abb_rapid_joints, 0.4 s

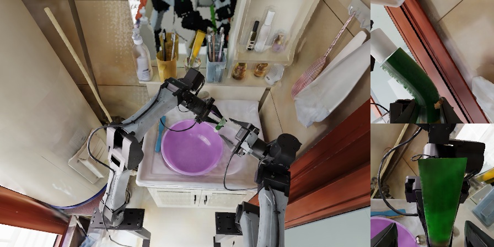R joints -17 39 34 5 -68 -35, 238 -157 336, 62 78 -1, 65 -51 56, 59. L joints -36 122 124 -64 63 -89, 296 -149 291, -35 -85 -39, 70 -52 49, 19. Camera -121 -35 873, 57 3 -82, 4 -100 -1
T_ROB_R: MoveAbsJ [-16.6,39.4,34.2,4.6,-68.1,-34.7], vmax, fine, tool0;
T_ROB_R: g_MoveTo 59.1;
T_ROB_L: MoveAbsJ [-36.0,122.0,123.6,-63.6,63.5,-88.9], vmax, fine, tool0;
T_ROB_L: g_MoveTo 19.2;

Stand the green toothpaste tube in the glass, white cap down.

T_ROB_R: MoveAbsJ [-10.7,41.9,34.2,7.2,-58.7,-32.2], vmax, fine, tool0;
T_ROB_R: g_MoveTo 59.8;
T_ROB_L: g_MoveTo 13.8;
